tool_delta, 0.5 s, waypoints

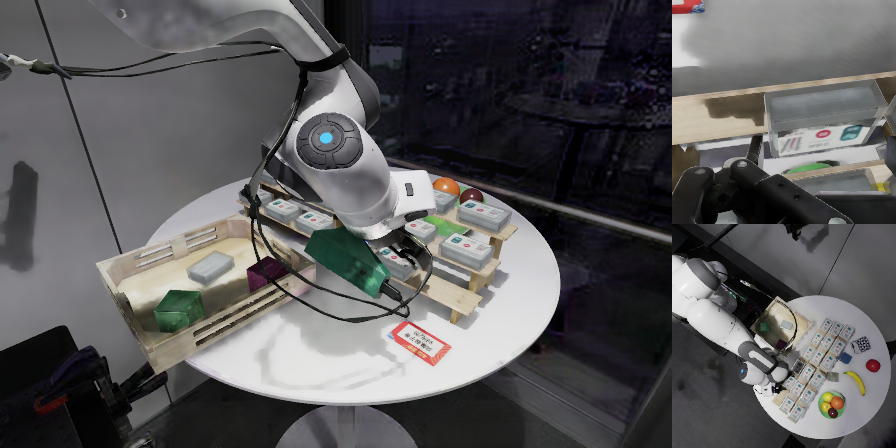R 104 377 568, 33 78 54, -72 -16 67, 83. Camera 453, -1 49 87, 100 1 0

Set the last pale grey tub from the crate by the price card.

R555590434496534558501
